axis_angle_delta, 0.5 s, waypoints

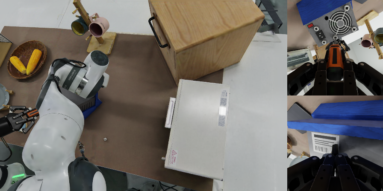R 519 -23 116, -13 63 -77, -71 -60 -37, 0. L 353 83 214, 70 -49 -52, 70 62 35, 25. Camera 254 -572 924, 31 24 -92, 20 -96 -18

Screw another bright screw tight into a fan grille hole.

right position: 0.2 -1.7 1.8; rotation: 0.08 -0.26 0.96 2.9; gripper: 3.1
left position: -3.2 1.4 4.0; rotation: -0.69 0.48 0.55 4.7; gripper: 0.0
